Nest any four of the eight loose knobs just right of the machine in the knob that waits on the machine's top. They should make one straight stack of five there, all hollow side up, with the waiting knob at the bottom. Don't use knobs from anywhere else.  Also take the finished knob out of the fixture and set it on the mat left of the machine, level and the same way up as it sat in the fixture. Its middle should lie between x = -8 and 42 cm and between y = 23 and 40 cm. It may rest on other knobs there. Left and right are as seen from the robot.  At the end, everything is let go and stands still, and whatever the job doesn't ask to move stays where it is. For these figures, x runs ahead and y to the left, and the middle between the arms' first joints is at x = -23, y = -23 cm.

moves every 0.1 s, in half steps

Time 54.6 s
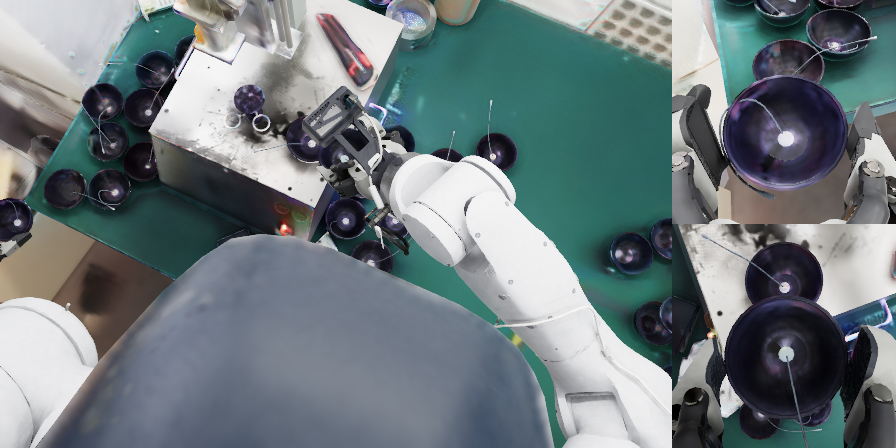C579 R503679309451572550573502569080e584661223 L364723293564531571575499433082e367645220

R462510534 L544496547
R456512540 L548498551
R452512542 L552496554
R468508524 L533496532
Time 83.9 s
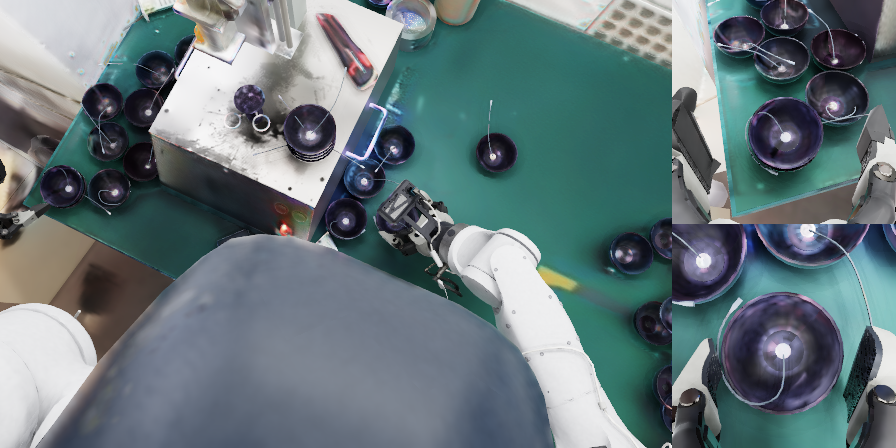C579 R529737297447572546566501575081e589673195 L374713304563530571575498434096e363633219

R496502500500500500460
R496500500500500500460
R496500500500500500460
R496500500498498501460
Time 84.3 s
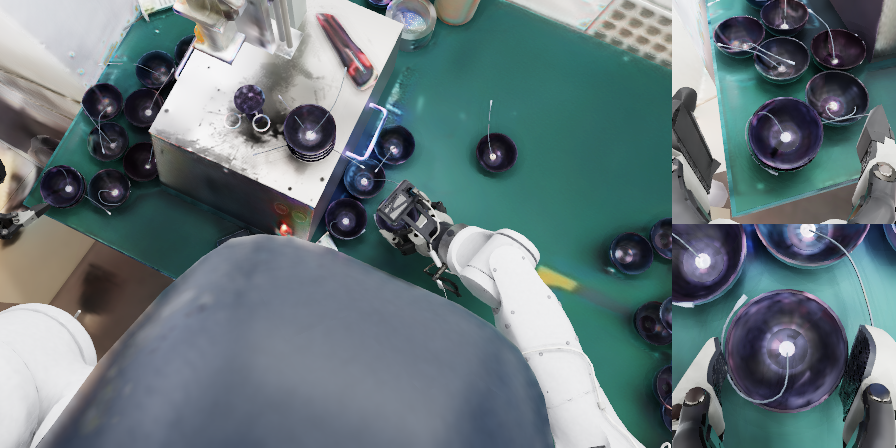C579 R529737297447572546566501575078e588674195 L374713304563530571575498434096e363633219

hold
hold
hold
hold
R501474502
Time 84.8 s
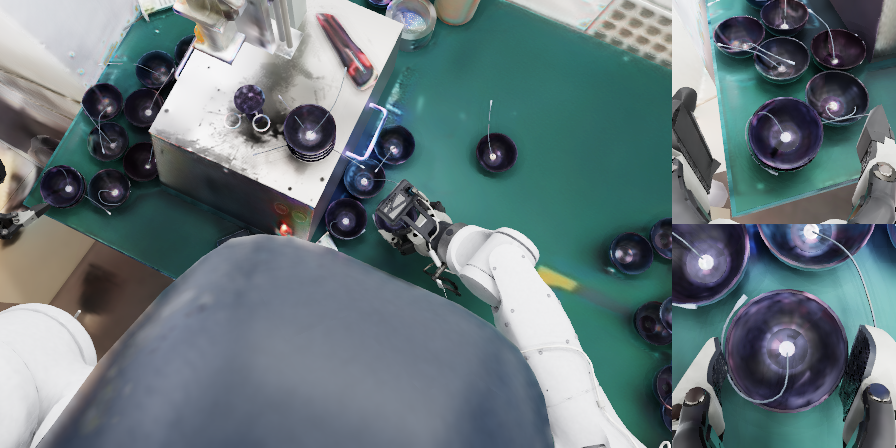C579 R528737297447572544566502575078e589673195 L374713304563530571575498434096e363633219

R500450500
R498414505502502499490
R499396507
R492384511504502500490
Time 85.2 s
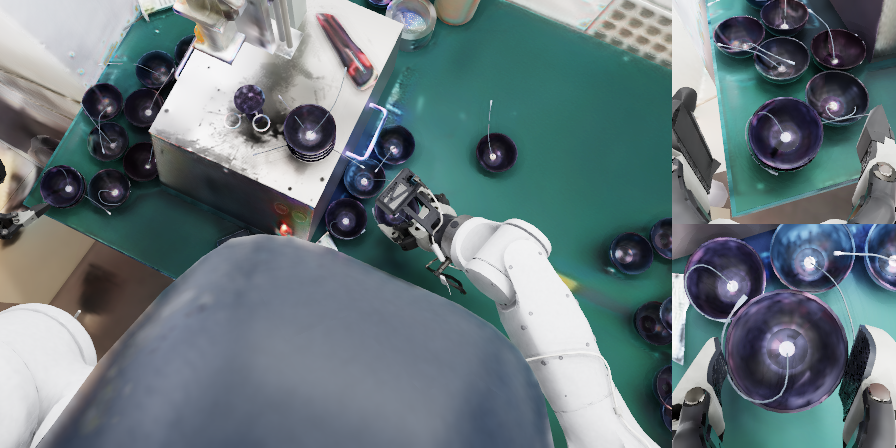C579 R527720297447572545567503574078e591670196 L374713304563530571575498434096e363633219

R493386513e506492506
R490388510504502500490e500496513
R484386513504504503490
R482386512503502501490
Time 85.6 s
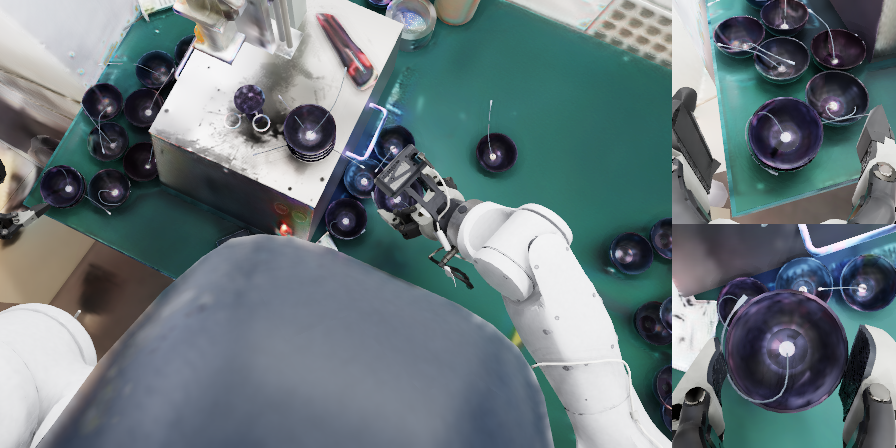C579 R525699298449573546569503572078e592668199 L374713304563530571575498434096e363633219

R483384514504502500490
R467390518504502500490
R453398523504504500490
R428412527
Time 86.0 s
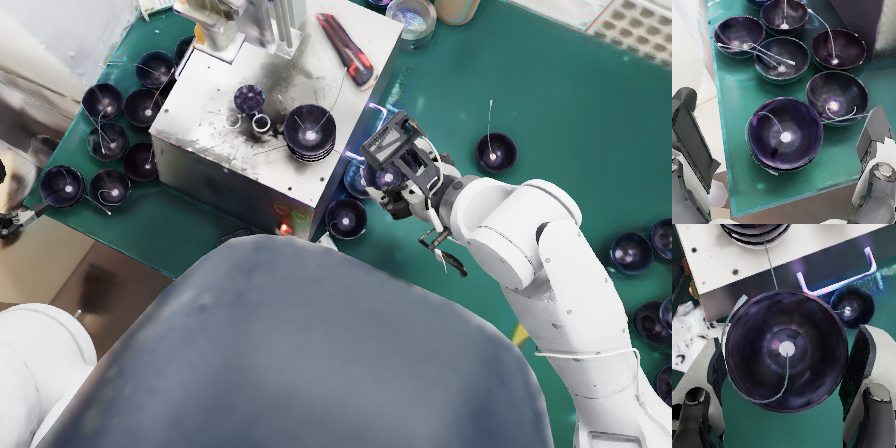C579 R518679302451573548572502570078e590665210 L374713304563530571575498434096e363633219

R414426530503500501490
R415442528
R425448525503500501490
R457470514e489472538
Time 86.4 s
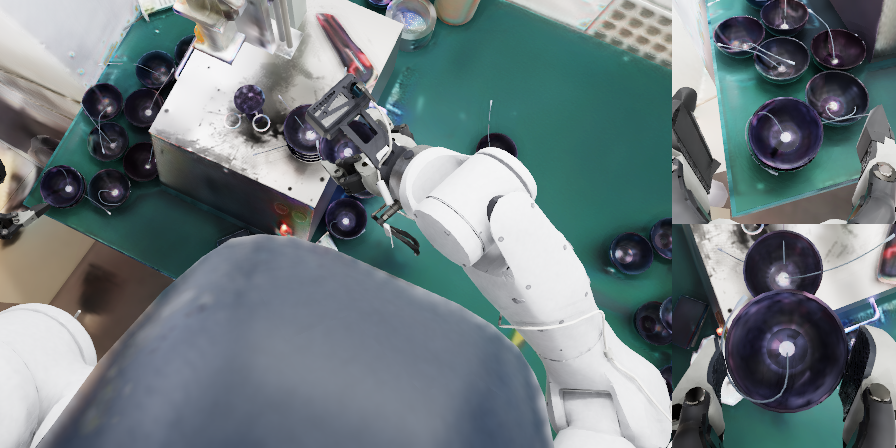C579 R504668307451572549572502569078e583662224 L374713304563530571575498434096e363633219

R484488504e505480513
R505500504
R504502503
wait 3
R491504512
